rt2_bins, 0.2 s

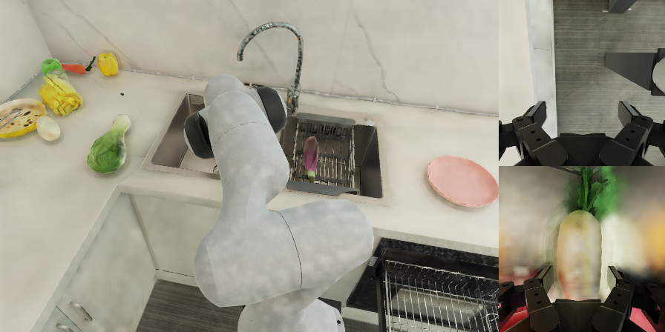R 135 -921 36, -52 -13 -84, -85 0 53, 64. L 329 249 542, -1 -1 -100, -100 -2 1, 85. Camera 4 -4 1006, 13 -67 -73, -98 -20 1

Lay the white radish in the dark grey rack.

0 125 127 124 128 128 128 63 128 128 128 128 128 128 0
